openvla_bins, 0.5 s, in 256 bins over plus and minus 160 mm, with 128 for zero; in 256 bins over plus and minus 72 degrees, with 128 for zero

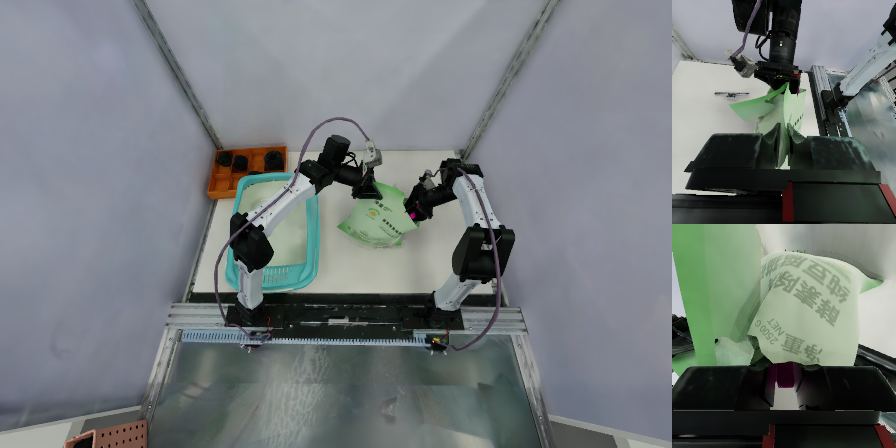R 216 -25 870, -72 28 63, 64 61 46, 20. L 135 -94 822, 95 25 18, -8 78 -62, 11. Camera 970, -3 -49 -87

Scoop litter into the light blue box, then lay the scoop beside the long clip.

139 128 123 138 122 122 0 121 128 131 127 132 126 1
